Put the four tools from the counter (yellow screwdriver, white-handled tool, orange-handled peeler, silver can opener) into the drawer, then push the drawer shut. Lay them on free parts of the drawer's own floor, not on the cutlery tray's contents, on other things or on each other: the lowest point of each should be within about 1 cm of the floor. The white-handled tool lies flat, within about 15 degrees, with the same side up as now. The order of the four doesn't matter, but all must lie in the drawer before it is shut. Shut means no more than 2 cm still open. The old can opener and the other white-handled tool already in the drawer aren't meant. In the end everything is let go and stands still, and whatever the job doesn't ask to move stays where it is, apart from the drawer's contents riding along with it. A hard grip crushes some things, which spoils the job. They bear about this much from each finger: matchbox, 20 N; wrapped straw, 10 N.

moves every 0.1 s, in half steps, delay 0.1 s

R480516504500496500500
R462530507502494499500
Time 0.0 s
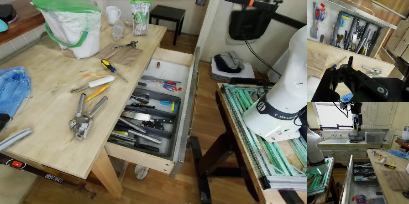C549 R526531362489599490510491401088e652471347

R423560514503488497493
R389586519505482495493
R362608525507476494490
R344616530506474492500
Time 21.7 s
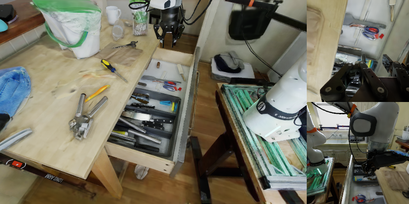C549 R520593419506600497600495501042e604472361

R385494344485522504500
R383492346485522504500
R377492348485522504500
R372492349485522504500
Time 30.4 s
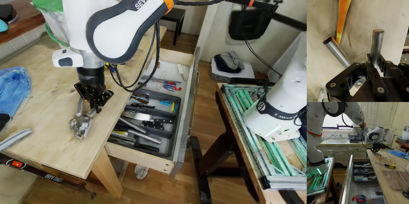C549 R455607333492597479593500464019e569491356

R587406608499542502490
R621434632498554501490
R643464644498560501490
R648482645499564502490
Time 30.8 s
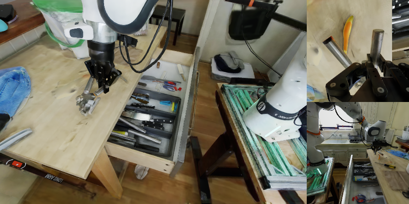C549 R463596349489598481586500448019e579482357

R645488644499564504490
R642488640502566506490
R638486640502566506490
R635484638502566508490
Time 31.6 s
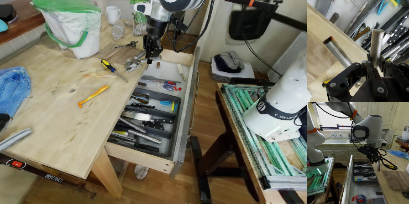C549 R501596397482598490542499409019e603471356

R625488639502566508490
R623488640504566507490
R621494640504566507490
R619498641504566507490
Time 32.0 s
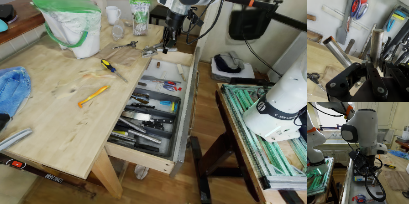C549 R520595420480598496514499401019e610469356

R609532633504560505490
R599562628504554505490
R571612602504540505490
R546650582504528505490
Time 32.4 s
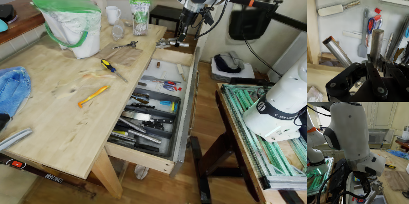C549 R537599441479598503487500401019e610470361

R524666562503516503490
R513664552503510503490
R502634549503506503490e427570594
R497608547504506505490e442564581
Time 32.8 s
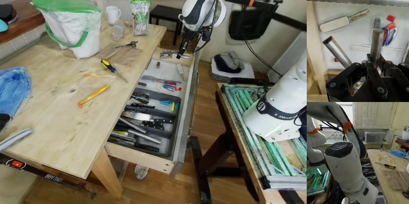C549 R544623448480598503479499402019e601477375

R493570541505504505490
R494544537507504504490
R494520529508504506490
R496504522508504506490
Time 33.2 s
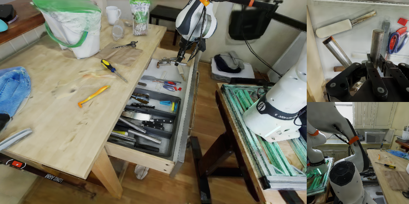C549 R544635451480598503479499402019e594485384

R497496518506506507490
R501492516505506505490
R502492516505506505490
R504494515505506505490
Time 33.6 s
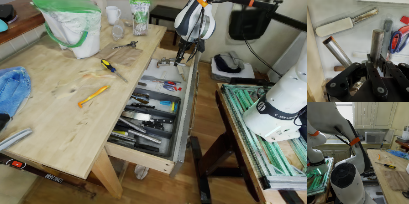C549 R543636452480598503479499402019e593486385

R503494512505504503490
R504496505
hold
hold
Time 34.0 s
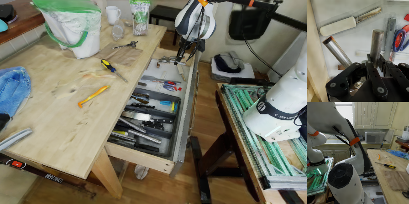C549 R543635454478597506477501403019e594486385

R501500496
R503500497
R505500496
R505500496
R503500497
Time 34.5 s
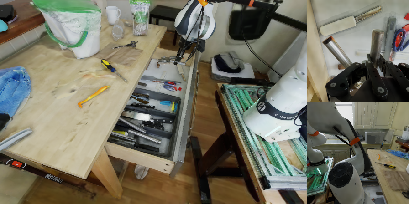C549 R543635454478597506477501403019e594486385

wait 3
R479516506
R458534512
R427560523
R403584532
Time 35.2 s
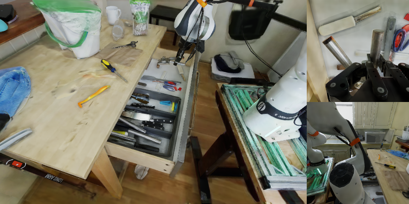C549 R541637453478597506478501403019e592487386

R406592535
R416594534
R440584532
R456574529
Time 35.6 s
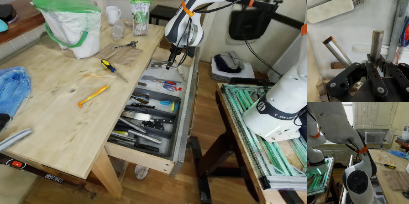C549 R531647455478597506479501402019e585496391

R469562523
R476552519
R480536516
R483524513
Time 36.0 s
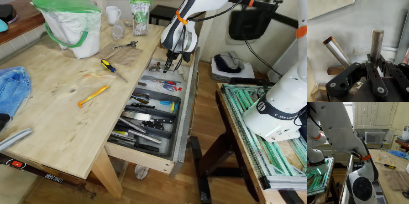C549 R528655457479598506479501402019e581503395

R483514513
R485508513
R485508513
R486508510
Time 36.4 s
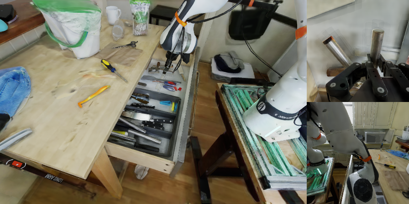C549 R528656457479598506479502402019e581505396

R490510509
R493508506
R497506503
hold
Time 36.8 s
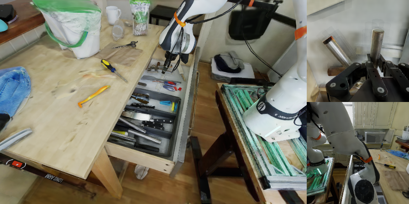C549 R526657458478597506477501403019e580506396

hold
R503502497
R503502497
R503502497
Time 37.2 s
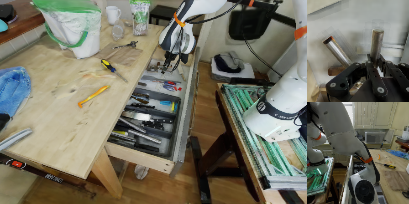C549 R526657459478597507477501403019e580506396

R503502497
R503502497
R503502497
R503502497
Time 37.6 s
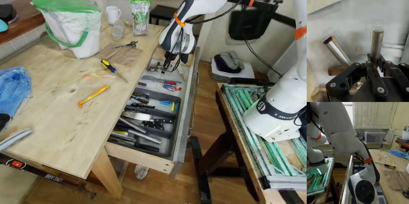C549 R526657459478597507477501403019e580506397

R503502497
R503502497
R503502497
R503500497
R503500497
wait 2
R501500498498500501514
R501500498498500501513
R501500498498500501513
R499498498500500500506
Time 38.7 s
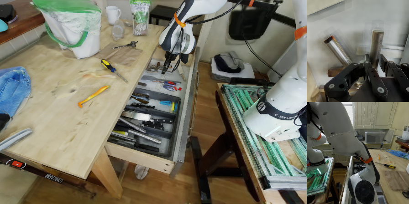C549 R526658459478597506477501403026e580506397

R498494499
R496494499
R498494499
R498494501
R498494501
R499494502
R499494502
R500468500
R499442498
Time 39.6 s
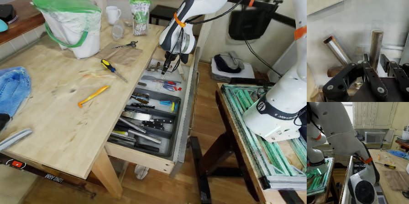C549 R526658458478597506477501403032e580506397

R503394489
R509354479
R511322466
R515306452
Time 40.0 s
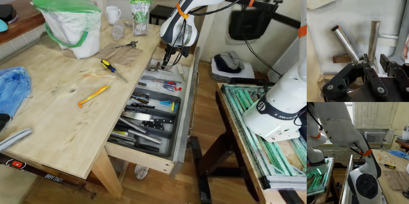C549 R524644459477597507478502403032e583497391

R517302443
R520306438
R505320422497496497500
R488334406497490497500
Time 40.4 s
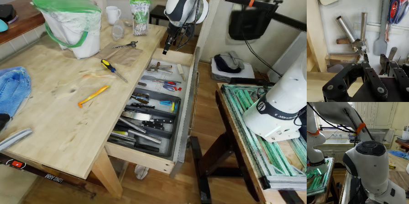C549 R524615454478597507479502402032e593481375

R454376382496480495500
R428414365498470492500
R406458354497464490500
R391488352499460488500
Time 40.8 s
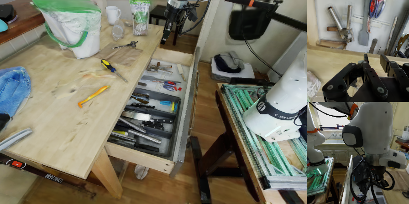C549 R518595441479598504488502401032e603473363

R384504356499458488500
R378506364501458487500
R370504373501458487500
R365506378501458487500
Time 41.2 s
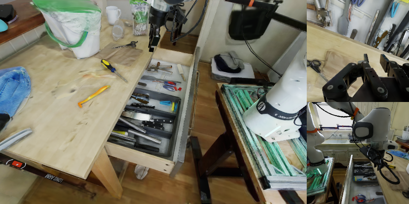C549 R500592413484599499514502401032e600472358

R361508378501458487505
R357510379502458487505
R355512377502458487505
R352512374502458487500
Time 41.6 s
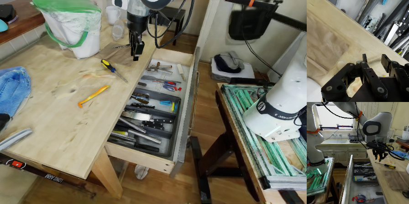C549 R482592392490599498537502407037e591476356

R355512377503458489500
R356512381503460489500
R371514398504464491500
R380514409504468491500
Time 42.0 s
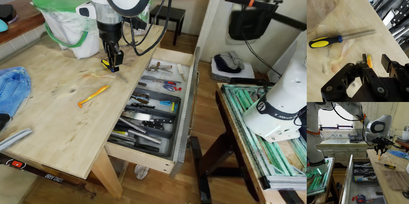C549 R464591372495600499557502418038e579482355

R402514432502474493500
R416512447502478493500
R439512468501484496500
R453510480499488498500
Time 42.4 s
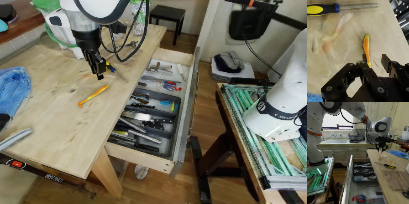C549 R452592361498600501566502425038e570489353

R468510488499492498500
R475508493498494499500
R481508493498494499500
R483508492498494499500
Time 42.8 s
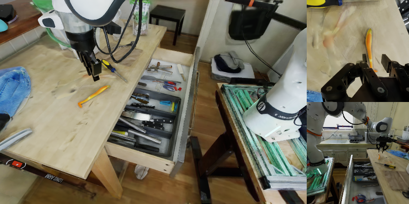C549 R450592360498600501568502426038e567492352

R483508492
R483508492
R485508492
R488506493
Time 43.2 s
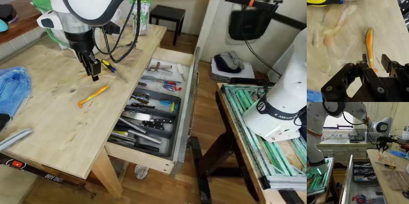C549 R449592359499600501569502428038e566493352

R492502494
R496500495
R499496496
R501496498
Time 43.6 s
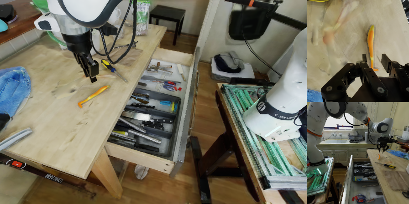C549 R447593359499600500570501428038e565495352

R504498499
R504500499
R504500499
R504500499
R504500499
R504500499
R504500499
R504500499
R504500499
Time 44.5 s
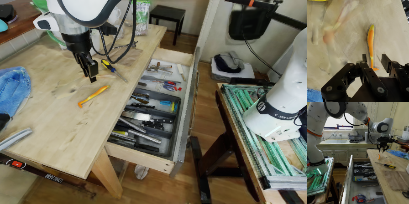C549 R447593359499600500570501428038e565495352

R504500501
R504500501
R504500501
R504500501
R504498501
hold
R502496501
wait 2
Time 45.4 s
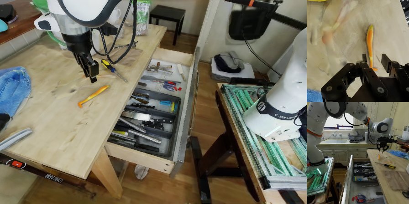C549 R447593358499600500570501428038e565494352

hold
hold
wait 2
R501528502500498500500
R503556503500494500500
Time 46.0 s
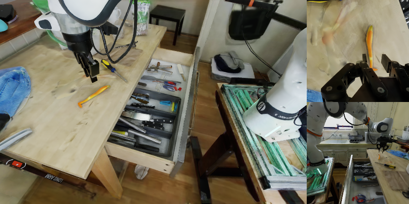C549 R448593358499600500570500428038e565494352

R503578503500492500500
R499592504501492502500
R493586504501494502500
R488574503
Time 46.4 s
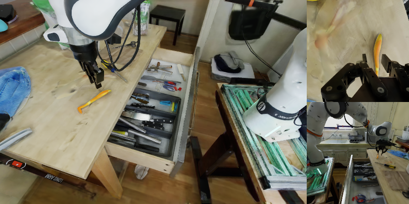C549 R450601359500600500571500430038e564495353

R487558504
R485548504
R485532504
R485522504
